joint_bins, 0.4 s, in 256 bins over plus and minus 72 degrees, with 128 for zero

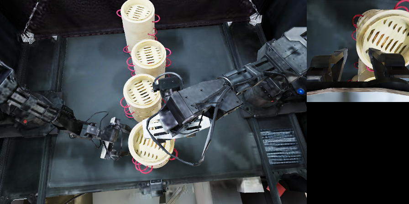R joints 24 20 -35 -1 105 110, -186 -58 265, 2 -2 -100, -7 100 -2, 37. L joints -28 15 55 -18 -41 7, -166 78 39, -24 -83 -50, 96 -27 -1, 60. Camera -290 -3 778, 37 -2 -93, -8 -100 -2

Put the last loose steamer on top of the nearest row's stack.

137 104 162 128 120 138 159 110 98 142 90 137 154 254
